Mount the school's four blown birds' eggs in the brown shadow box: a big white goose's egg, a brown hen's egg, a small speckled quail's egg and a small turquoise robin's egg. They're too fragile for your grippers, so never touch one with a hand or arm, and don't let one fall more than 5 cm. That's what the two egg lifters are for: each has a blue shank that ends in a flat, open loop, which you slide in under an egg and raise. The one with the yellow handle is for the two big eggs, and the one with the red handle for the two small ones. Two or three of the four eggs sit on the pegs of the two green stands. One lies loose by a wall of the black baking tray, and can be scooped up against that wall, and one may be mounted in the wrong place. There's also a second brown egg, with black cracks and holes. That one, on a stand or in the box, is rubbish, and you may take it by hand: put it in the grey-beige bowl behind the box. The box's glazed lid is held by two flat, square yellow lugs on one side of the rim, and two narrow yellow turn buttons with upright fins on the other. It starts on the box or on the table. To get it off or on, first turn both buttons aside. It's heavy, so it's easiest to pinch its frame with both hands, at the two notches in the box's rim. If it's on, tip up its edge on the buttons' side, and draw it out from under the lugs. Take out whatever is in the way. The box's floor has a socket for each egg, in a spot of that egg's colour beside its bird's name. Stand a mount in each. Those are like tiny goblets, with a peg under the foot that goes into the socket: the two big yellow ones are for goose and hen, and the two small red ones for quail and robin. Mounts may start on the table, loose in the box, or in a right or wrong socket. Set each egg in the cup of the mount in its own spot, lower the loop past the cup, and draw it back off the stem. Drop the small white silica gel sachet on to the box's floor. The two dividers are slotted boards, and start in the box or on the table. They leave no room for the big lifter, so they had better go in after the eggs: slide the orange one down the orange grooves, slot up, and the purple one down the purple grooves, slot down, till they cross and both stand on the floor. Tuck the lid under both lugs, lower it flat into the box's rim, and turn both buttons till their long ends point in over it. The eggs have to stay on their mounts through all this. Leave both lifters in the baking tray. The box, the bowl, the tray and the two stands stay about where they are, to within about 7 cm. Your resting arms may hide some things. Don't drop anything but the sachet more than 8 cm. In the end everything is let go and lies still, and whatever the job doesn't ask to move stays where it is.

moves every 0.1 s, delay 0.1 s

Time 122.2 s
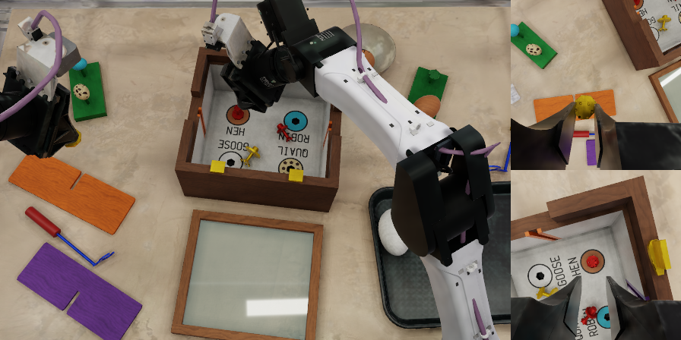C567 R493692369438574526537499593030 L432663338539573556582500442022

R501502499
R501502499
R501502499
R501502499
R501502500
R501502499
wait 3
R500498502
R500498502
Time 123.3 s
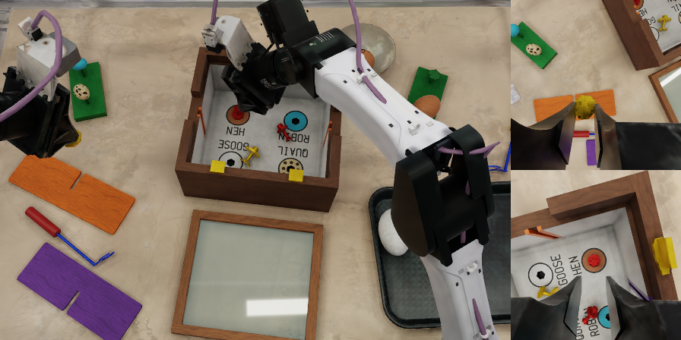C567 R494693368438575525537499593030 L432663338539573556582500442022

R498503502
R496509503
R494516504
R493522504501500501500
R494521502
R493518501
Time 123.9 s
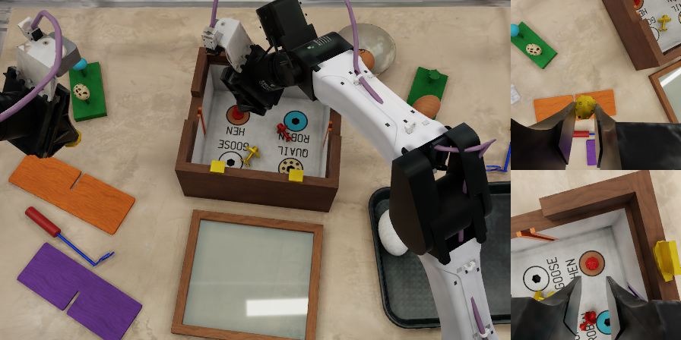C567 R493696369438574526537499593030 L432663338539573556582500442022

R491513503
R490510503502500501500
R491511502
R493513501
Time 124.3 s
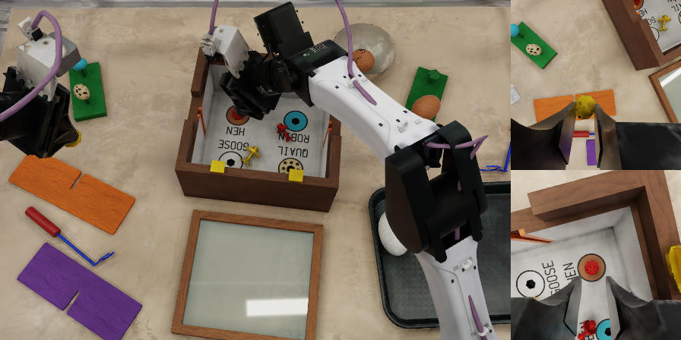C567 R492700370437574526537498593030 L432663338539573556582500442022

R494513501
R495513501
R495512501
R495509500
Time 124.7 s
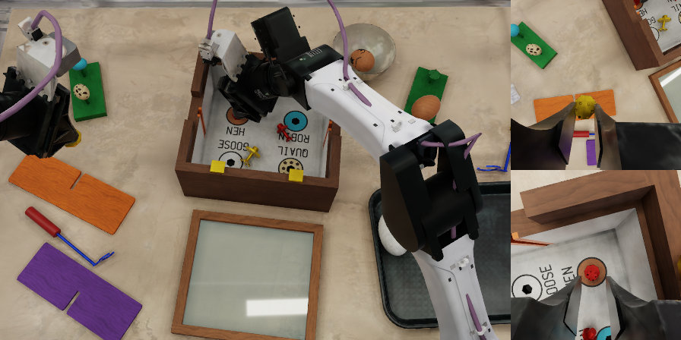C567 R491702370437573526536498593030 L432663338539573556582500442022

R496507500
R497505500
R497504500
R498505500
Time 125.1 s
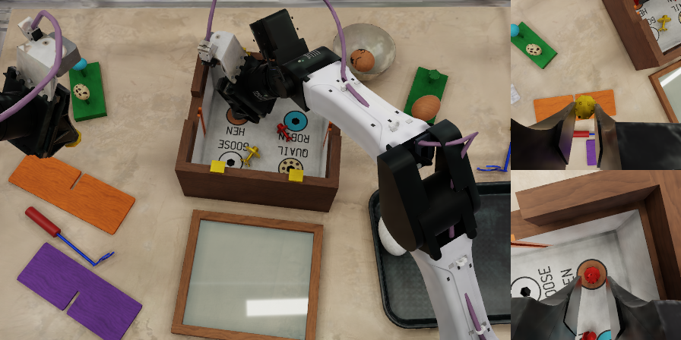C567 R490703370437573526536498593030 L432663338539573556582500442022

R498505500
R498504500
R499503500
hold
hold
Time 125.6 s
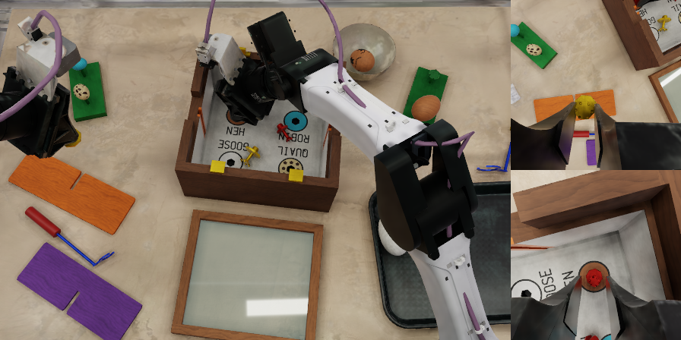C567 R489705370437573526536499593030 L432663338539573556582500442022

hold
hold
hold
hold
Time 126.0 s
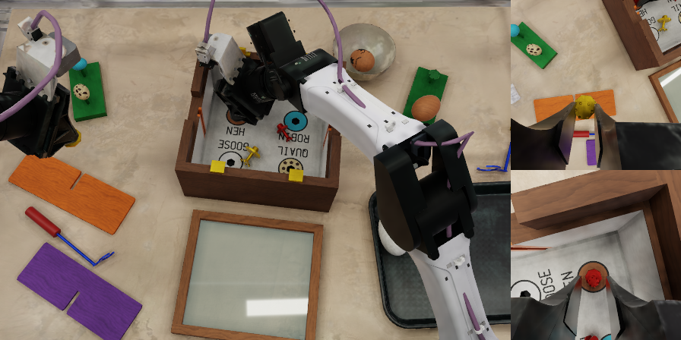C567 R490705370438574526537498593030 L432663338539573556582500442022

R500499500501500500477
R500499500501500500477
R500499500501500500484
R500499500501500500495
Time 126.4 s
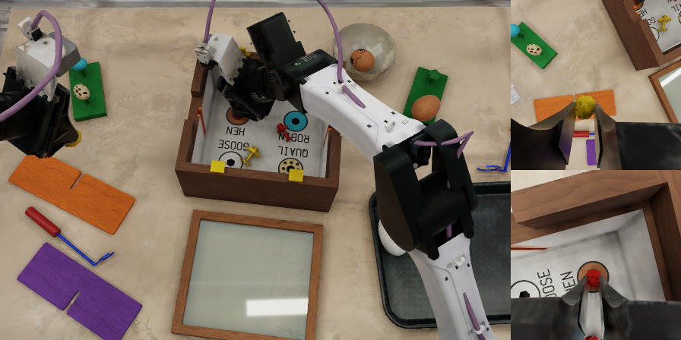C567 R490705370438574527537498593013 L432663338539573556582500442022

R500499500501500500495
R500499500501500500495
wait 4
R504490500
R508481500
R511469498
R514457497501501500490
R515453495500507500490
R517450494500514501490
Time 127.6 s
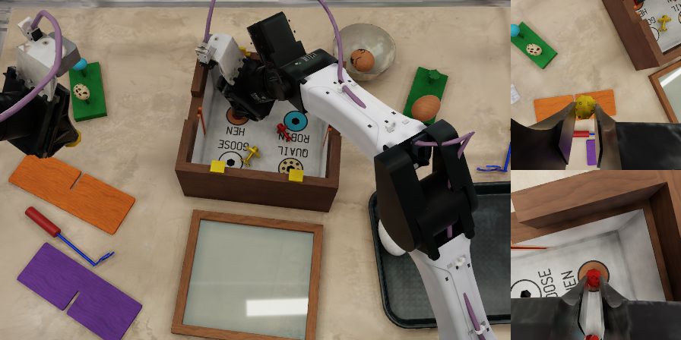C567 R490704370438574527538498593013 L432663338539573556582500442022

R519453495500521501490
R519460498501525502490
R518468503502528502490
R515472506503528503490
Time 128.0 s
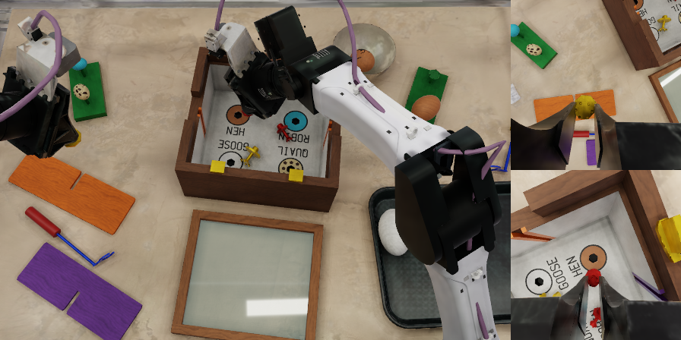C567 R495697367445576535553500585013 L432663338539573556582500442022

R512471507504529503490
R510467507505528504490
R510465508506529504490
R512465508506529504490
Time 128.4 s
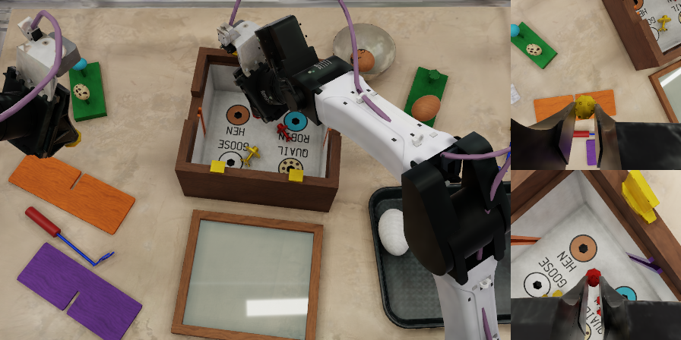C567 R500697367457578546572500569013 L432663338539573556582500442022

R513467508506529504490
R514469507505529504490
R515472506505530503490
R515473505505530503490
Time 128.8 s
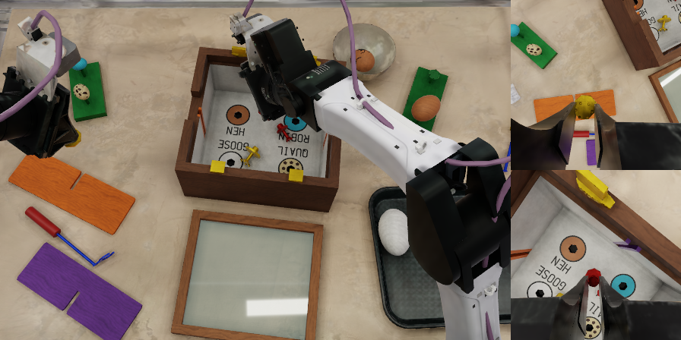C567 R503695368469577556587500548013 L432663338539573556582500442022

R516474503505530503490
R518475501504530502490
R519477501504530502490
R520477501503531502490
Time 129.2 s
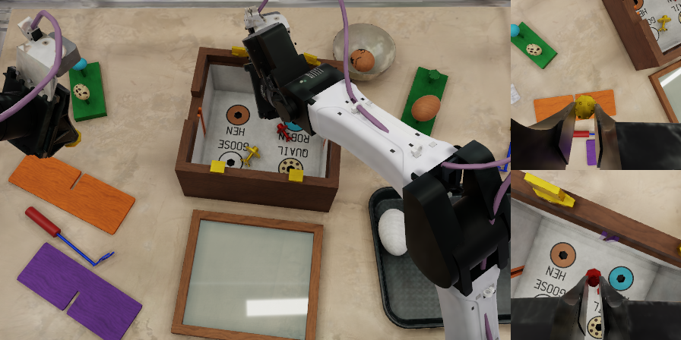C567 R506695368484576563597500524013 L432663338539573556582500442022

R520478502504531501490
R519478503504530501490
R517479505505530501490
R517484504504530501490
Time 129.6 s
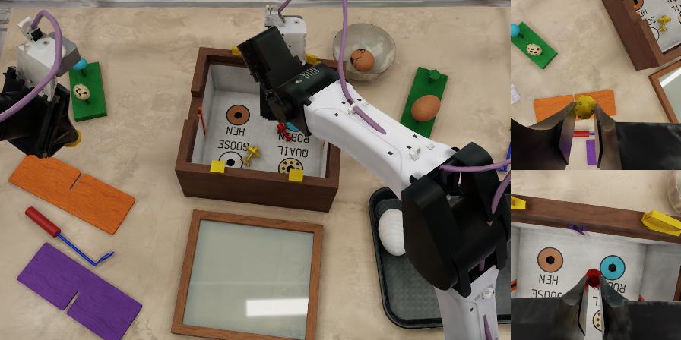C567 R510694367501577564600500498013 L432663338539573556582500442022

R518491503503531500490
R520498501501531499490
R521500500500531498490
R522500499500531497490
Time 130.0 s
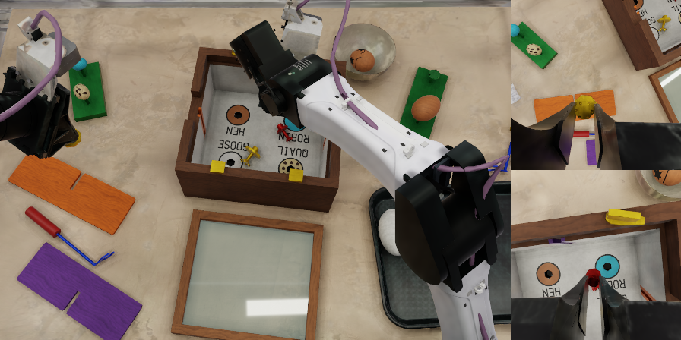C567 R513693368516576563596503472013 L432663338539573556582500442022

R521502499501526497490
R520504498501521496490
R519506498501516496490
R515502501502512496490
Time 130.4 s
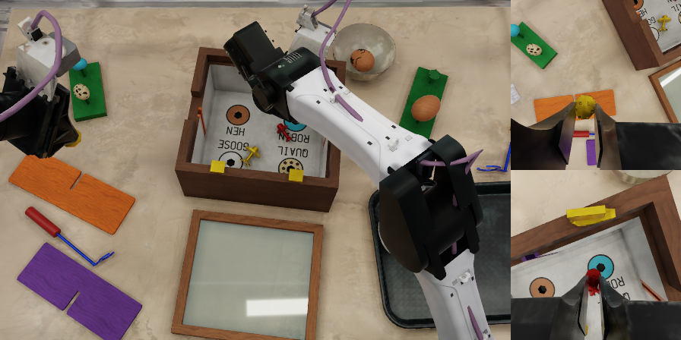C567 R517697368529577557588502452013 L432663338539573556582500442022

R512499503503508497490
R510497504503505497490
R510498504503504496490
R510501504503503496490
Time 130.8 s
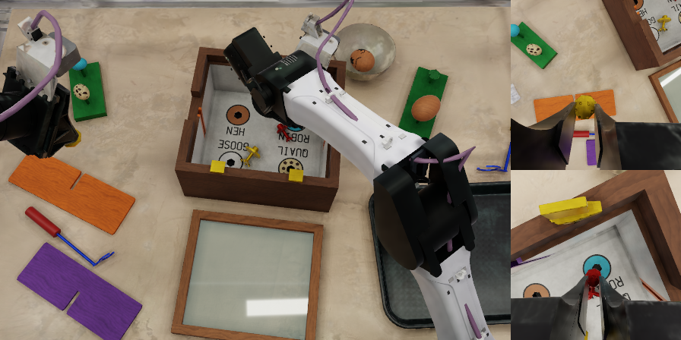C567 R518699367532577555585503447013 L432663338539573556582500442022

R510504503502503496490
R510505502501503495490
R510501503501503496490
R510500503501503496490
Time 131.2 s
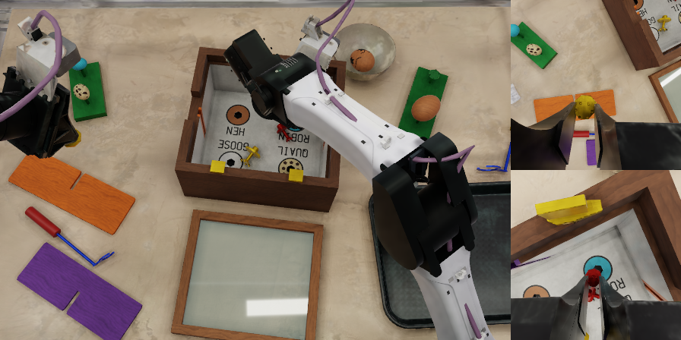C567 R518701367532577555585503447013 L432663338539573556582500442022

R510498503502503496490
R510498503502503496490
R510498503502502496490
R509498502501502496490
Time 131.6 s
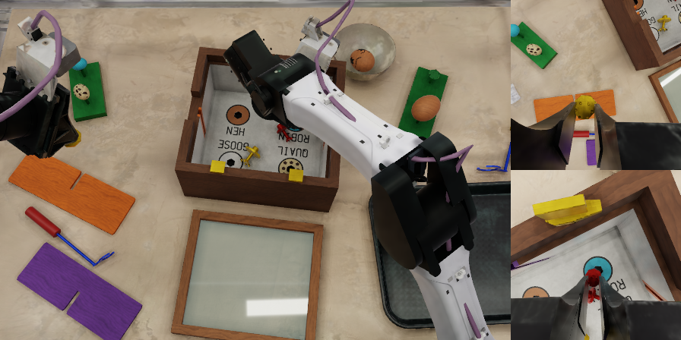C567 R518701368533577555584503446013 L432663338539573556582500442022

R508499501500502496490
R505500500
R503500499
R501498500
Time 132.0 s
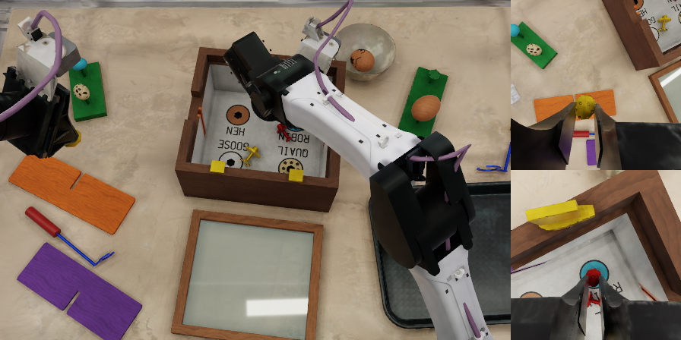C567 R519701368536575555584500445013 L432663338539573556582500442022

R499494501
R498493502
R498494503
R498496502
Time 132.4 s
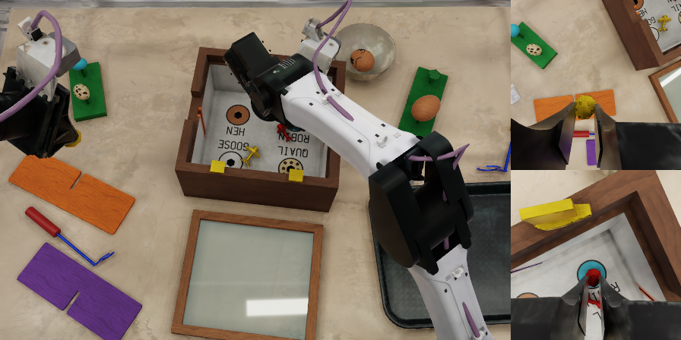C567 R520701368537575555583499445013 L432663338539573556582500442022

R499498501
hold
hold
hold
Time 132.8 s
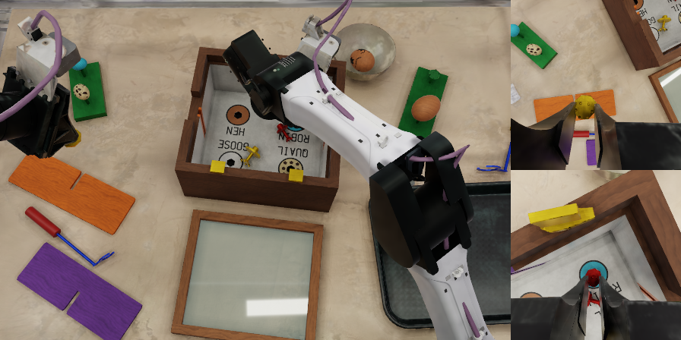C567 R520700368537575555583500445013 L432663338539573556582500442022

R498502499502499498490
R496503498504499496490
R496504498504499496490
R497505498503499497490
R496507495502499497490
R498507495
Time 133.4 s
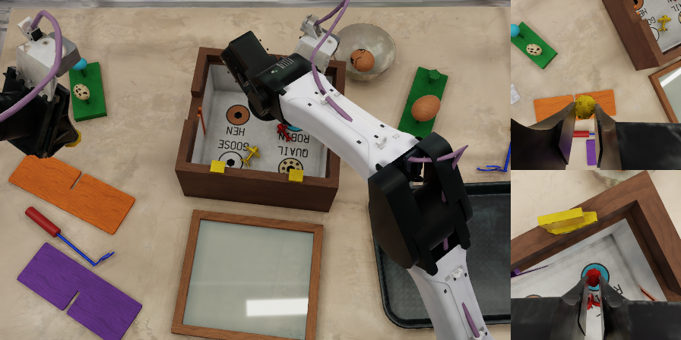C567 R519700369538572558583500444013 L432663338539573556582500442022

R498507495
R498507495
R498507495
R498506495
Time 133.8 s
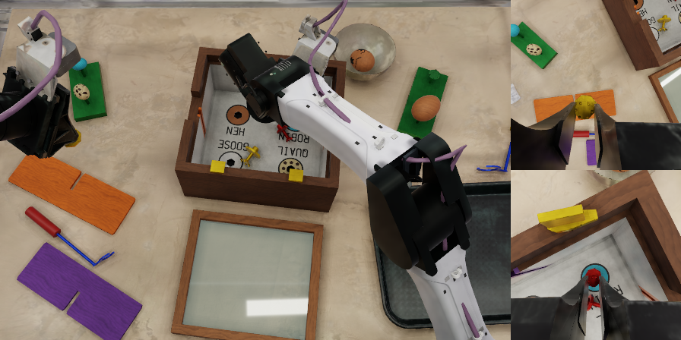C567 R519700369539571558583499444013 L432663338539573556582500442022

R498503497
hold
R500498501
R501497501
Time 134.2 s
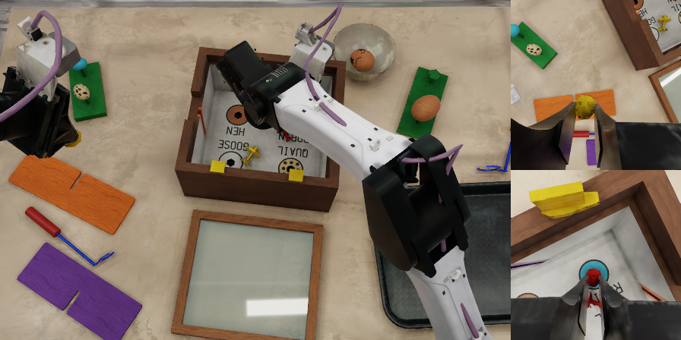C567 R519702368539571558584498445013 L432663338539573556582500442022

R501498500
R501498500
R501498500
R501498500
R501498500
R501498500
R501498500
R500498500
R501498500
R500498500
R500498500
R500498500
R500498500
R500498500
R500500500499500500490
R501503500
R501506500
R501508500498500499490
R501510499
R501512499497500499490
R501512499497500499490
R501512499
R501512499497500499490
R501512499497500499490
R501512499
R500511499
R499508499
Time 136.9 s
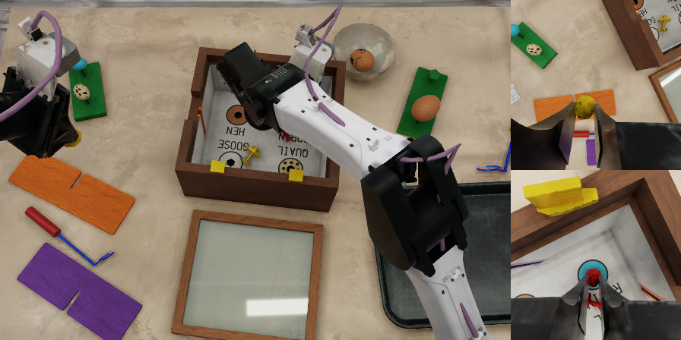C567 R519703367540571558584497445013 L432663338539573556582500442022

R498504499
hold
hold
hold
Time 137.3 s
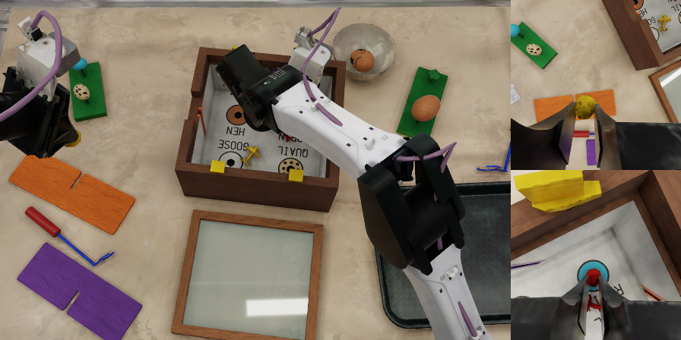C567 R519705367540571557583497445013 L432663338539573556582500442022

R499501500500499500514
R499501500500499500514
R499501500500499500513
hold
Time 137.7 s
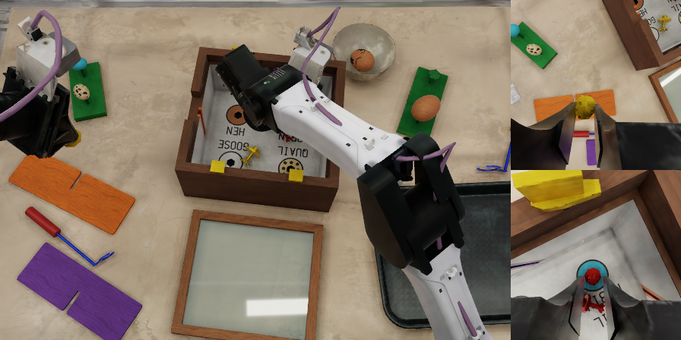C567 R519705367541572557584496445025 L432663338539573556582500442022

R500491500 L509498505500497499490
R500482500 L518497509500494499490
R502472501 L530494516500489499490
R503463503 L539491523502486499490
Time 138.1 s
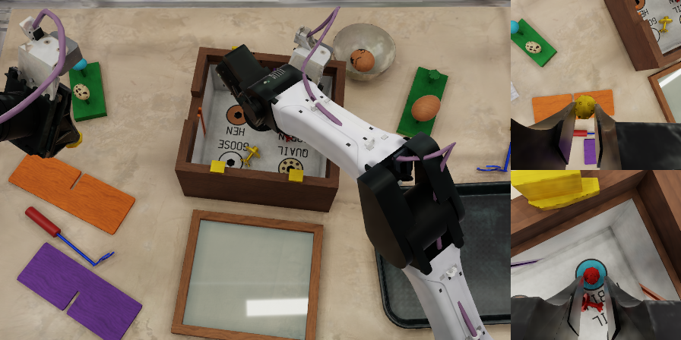C567 R519704367541572556584495445025 L434664338537574556583500445022

R504461503 L538489528503483499490
R508455502501495501500 L533489533504480499490
R513448503502491501500 L530489535504479499490
R515442503503488501500 L528490534504480499490
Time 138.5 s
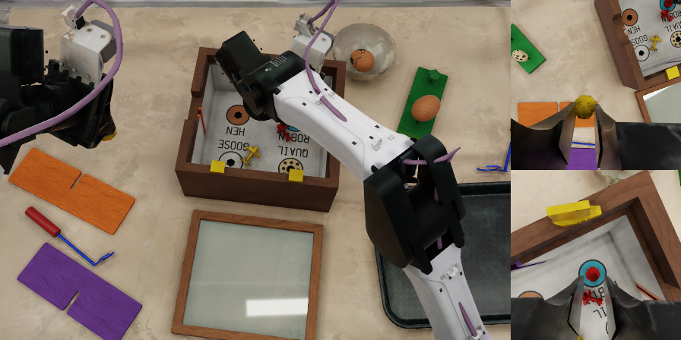C567 R520698368540572556585494447025 L446663342531575558589500454022

R517434503505486502500 L528490532505481498490
R517433503506484502500 L527491530505482498490
R517438502506483502500 L527492529505483498490
R511455501504486501500 L520492524505487498490
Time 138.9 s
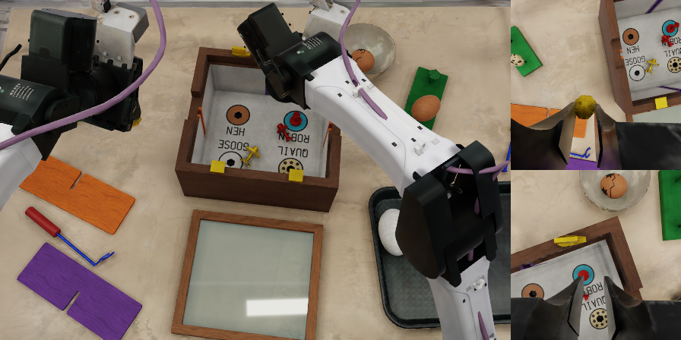C567 R525683369533572561590496457025 L455663348521576562594500467022

R512461499504486501500 L525495526505485498490
R513464496504486501500 L530498528505483498490
R517462493504484501500 L540499533506481498490
R511462495506487502500 L532499527505485498490
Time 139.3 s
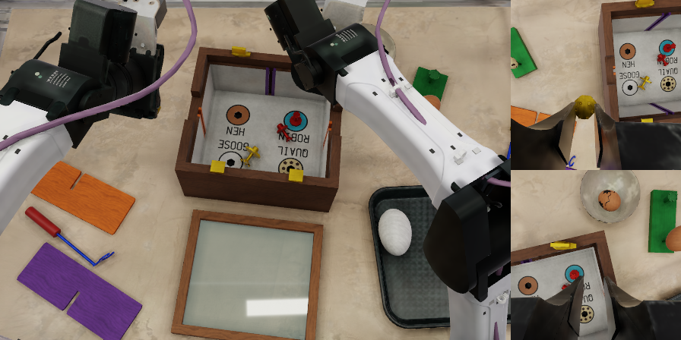C567 R530676368526573564594494468025 L462664353514575564598500478022

R512461497508488503500 L529502526505483499490
R511467494507489503500 L529502527505481499490
R514473490506488503500 L536504530505479499490
R509475493506490503500 L530507521503484499490
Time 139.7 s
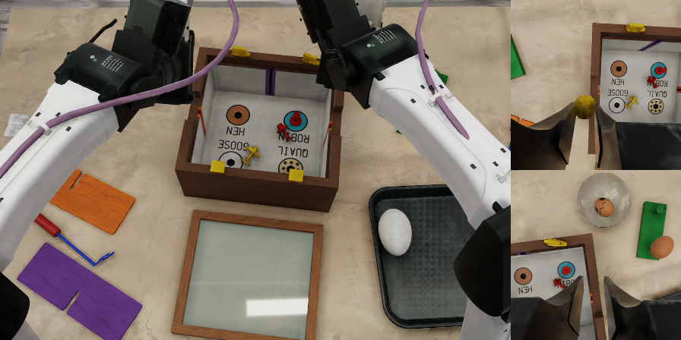C567 R536669366519572567597495477025 L472665360506574567600500492022

R515474489507488503500 L526513517502484500490
R519473484508486503500 L524514517502482500490
R526475476507483503500 L531512523503480500490
R519474484508487503500 L527511517502485500490
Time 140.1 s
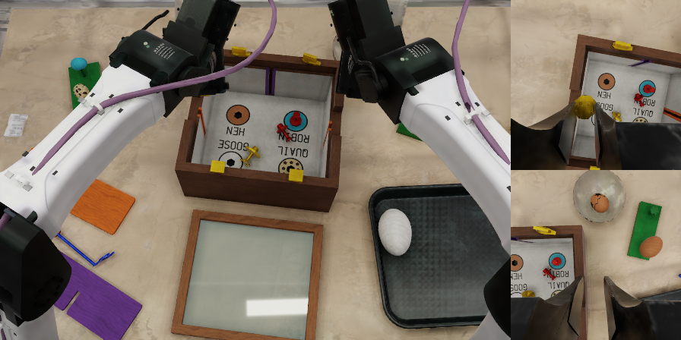C567 R542667360513573568599496486025 L481669365498573568600499505022

R516475484510486504500 L522520511501486501490
R514484481509485503500 L515525508500486502490
R519493471507483502500 L518526513502485502490
R514488481507487502500 L516521510502489502490
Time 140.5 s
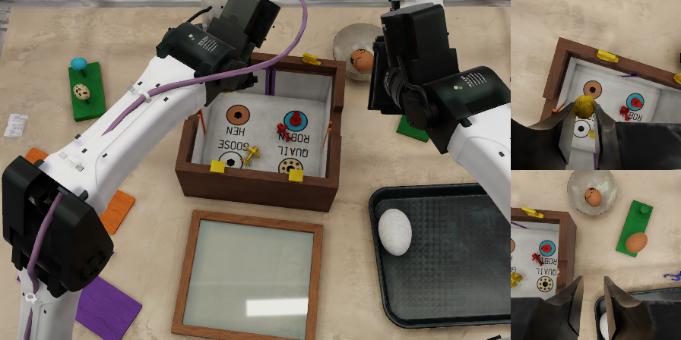C567 R550664353504572570600497497025 L489675370491574567599498516022

R513485482509487503500 L509529504502493502490
R511489480509486503500 L502533500502495503490
R516498470507485502500 L499537502503496502490
R513495477507488502500 L502523505505497501490
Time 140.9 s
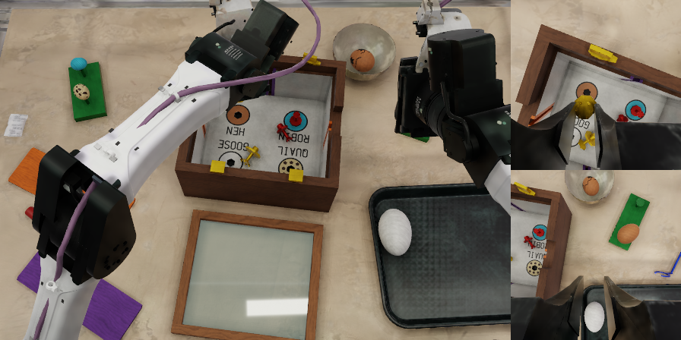C567 R558664344496571571600499506025 L491686370485576564598501522022

R509491482509488502500 L505514508507497499490
R504494485508488502500 L507508510507497498490
R505500482506488502500 L505511508506498499490
R506498484506490502500 L504511506505498500490
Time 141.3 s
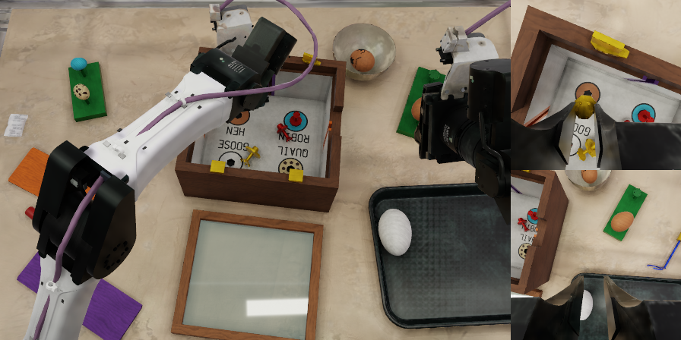C567 R563665337491569571599499514025 L491693370485575564597500522022

R504495488507491502500 L503512505505498501490
R500496491506492501500 L503509505504498501490
R498497492505493501500 L503509505504498501490
R498498493505493501500 L503510504504498501490
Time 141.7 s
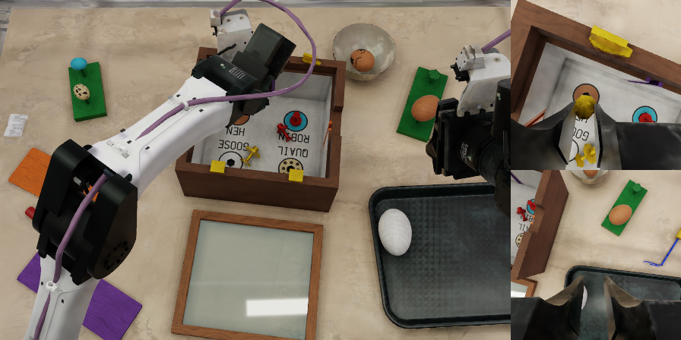C567 R566665332487568572598500519025 L491695370485575565597499523022

R500498493505494501500 L502513503503498501490
R501499492504494501500 L501515502503498502490
R500498492504494501500 L502514503503498502490
R499498493504495501500 L502513504503498501490
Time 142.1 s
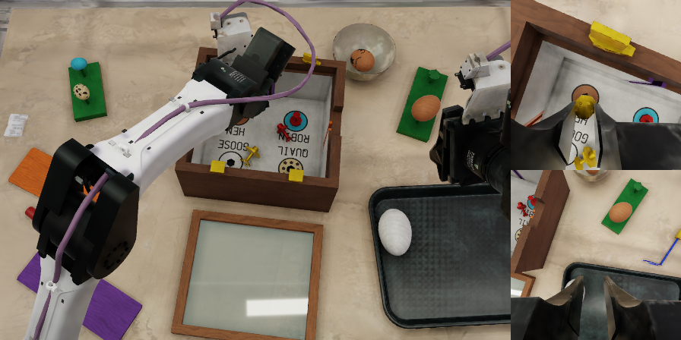C567 R568665330485567572598500521025 L492697371486574565597499523022

R497499494504495501500 L502511503503498502490
R496499496503496501500 L502510503503498502490
R496499498503497501500 L501510502502498502490
R496499499503497501500 L501509502502498502490
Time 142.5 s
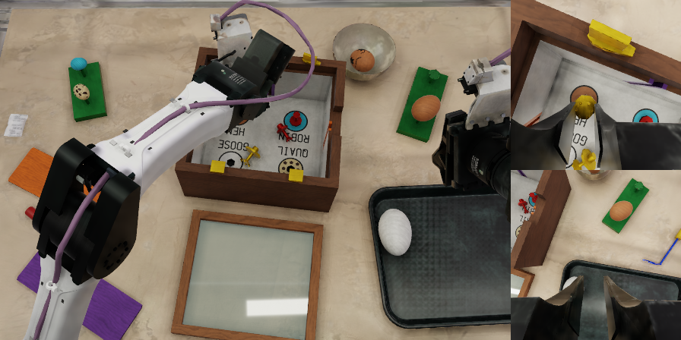C567 R568665329483567572597499523025 L492698371486574566597498523022

R496498499503497501500 L501509502502498502490
R497497500503498501500 L501509501501498502490
R498496502504498501500 L501507500
R499496503503499501500 L501503499
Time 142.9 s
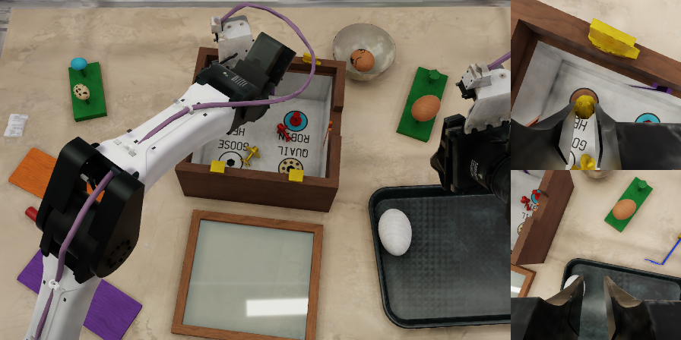C567 R567666328481567572597500525025 L492700372484573567597499524022

R499498503
R499498503 L500497501
R500499502 L500497500
L500497500
